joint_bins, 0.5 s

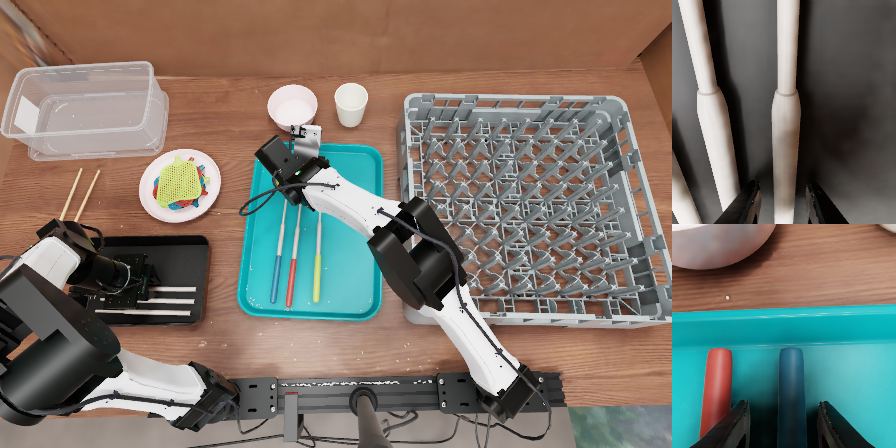R joints 43 146 115 -31 30 42, 494 91 22, 66 -7 -75, -11 -99 0, 30. L joints 42 106 58 -49 6 -45, 212 418 17, -1 -18 -98, 100 -3 -1, 23. Camera 70 35 793, 33 0 -94, -2 -100 -1

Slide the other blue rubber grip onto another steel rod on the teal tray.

128 128 129 128 129 128 0 129 128 129 128 130 129 0
